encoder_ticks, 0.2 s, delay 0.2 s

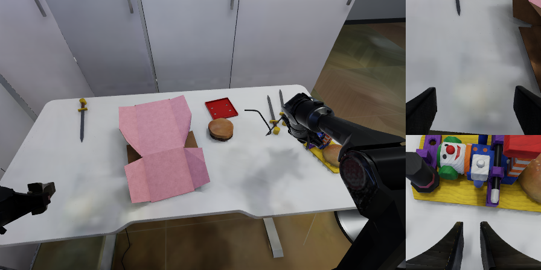R joints 1 107 -76 -35 51 81, 416 -376 69, 27 -46 -85, -87 -50 0, 15. L joints 43 40 -44 -31 64 39, 197 325 216, 71 9 -70, 12 -99 -1, 69. Camera -15 -10 607, 65 -5 -76, -7 -100 0
2059,3270,1185,1652,2633,2968,15,2537,2500,1544,1701,2779,2487,69

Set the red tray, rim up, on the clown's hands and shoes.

2072,3272,1162,1661,2648,2949,14,2537,2500,1544,1701,2779,2487,70
